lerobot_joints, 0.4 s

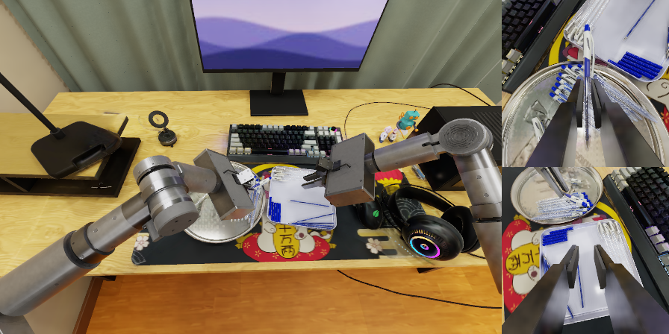R joints 143 -91 -99 -58 42 90 -58, 589 -74 83, 19 61 -77, 95 -30 0, 17. L joints -121 -86 145 -92 -22 70 5, 585 79 53, 38 -45 -81, -87 -48 -14, 8. Camera 287 71 567, 58 0 -81, 1 -100 0
{"right_j1.pos": 142.5, "right_j2.pos": -90.5, "right_j3.pos": -98.5, "right_j4.pos": -57.6, "right_j5.pos": 42.2, "right_j6.pos": 89.9, "right_j7.pos": -58.0, "right_grip.pos": 21, "left_j1.pos": -120.6, "left_j2.pos": -86.4, "left_j3.pos": 145.0, "left_j4.pos": -92.2, "left_j5.pos": -22.1, "left_j6.pos": 70.5, "left_j7.pos": 5.1, "left_grip.pos": 9}

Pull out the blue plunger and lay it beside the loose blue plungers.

{"right_j1.pos": 142.5, "right_j2.pos": -90.5, "right_j3.pos": -98.5, "right_j4.pos": -57.6, "right_j5.pos": 42.2, "right_j6.pos": 89.9, "right_j7.pos": -58.0, "right_grip.pos": 20, "left_j1.pos": -123.2, "left_j2.pos": -87.0, "left_j3.pos": 144.4, "left_j4.pos": -86.8, "left_j5.pos": -28.6, "left_j6.pos": 65.8, "left_j7.pos": 18.7, "left_grip.pos": 0}
